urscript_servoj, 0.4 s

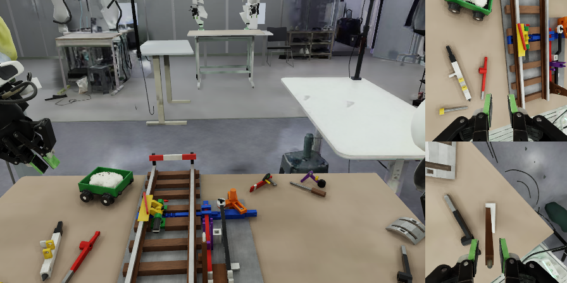R joints -42 -29 27 -151 15 123 21, 369 -497 104, -1 0 -100, -71 -70 1, 28. L joints -34 -34 29 -139 -7 125 -4, 451 314 239, 20 -39 -90, 0 -92 40, 22. Camera -108 -34 557, 90 1 -43, 1 -100 -1
servoj([-0.7293, -0.5141, 0.4725, -2.6327, 0.2645, 2.1404, 0.3688]) # right
rq_move(169) # right
servoj([-0.6008, -0.5975, 0.5070, -2.4331, -0.1204, 2.1744, -0.0640]) # left
rq_move(186) # left

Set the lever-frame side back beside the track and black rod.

servoj([-0.7283, -0.5135, 0.4740, -2.6346, 0.2659, 2.1442, 0.3789]) # right
rq_move(254) # right
